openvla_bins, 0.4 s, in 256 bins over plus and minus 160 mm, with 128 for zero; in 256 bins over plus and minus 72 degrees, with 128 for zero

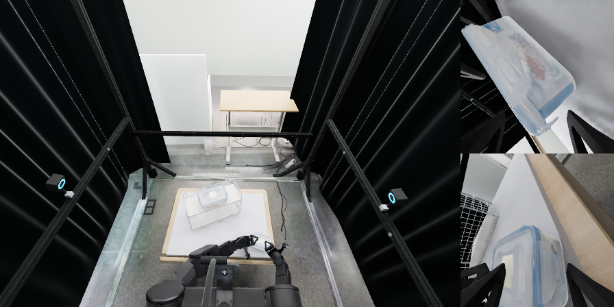R 265 633 1313, -29 -27 92, 56 73 39, 64. L 165 602 1338, 78 8 62, -59 41 70, 66. Camera 1412, 2 -71 -71

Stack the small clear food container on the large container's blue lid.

132 131 131 128 128 128 103 124 129 133 128 128 129 108
